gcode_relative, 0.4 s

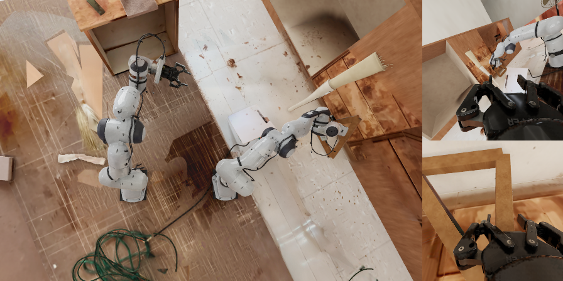R 395 -1128 77, 34 -56 -75, 91 39 13, 70. L 569 -43 382, -31 -95 0, -82 26 -51, 67. Camera -7 0 1842, 15 -12 -98, -1 -99 12

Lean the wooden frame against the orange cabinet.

T1 G91 G1 X-16.1 Y24.7 Z32.7 A0.0 B0.0 C0.0 S69.8
T2 G91 G1 X0.0 Y0.0 Z0.0 A0.0 B0.0 C0.0 S66.4
